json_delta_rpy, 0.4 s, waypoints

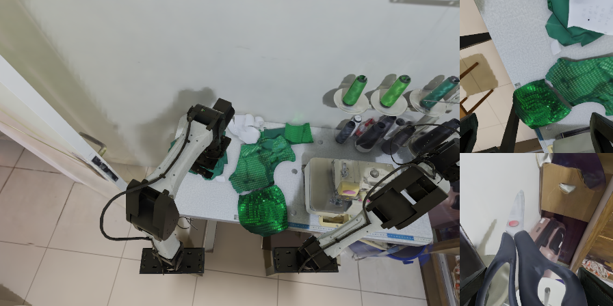R 295 -743 257, 28 -89 -37, -95 -30 0, 74. L 276 84 290, 0 1 -100, 90 -43 -1, 98. Camera -81 30 1048, 46 0 -89, -1 -100 0

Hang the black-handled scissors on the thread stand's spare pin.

{"right": {"position": {"x": 0.7, "y": -4.1, "z": -55.1}, "rotation": {"roll": 5.2, "pitch": 4.0, "yaw": 0.6}, "grip": 0.59}, "left": {"position": {"x": -0.1, "y": 0.1, "z": -0.2}, "grip": 1.00}}
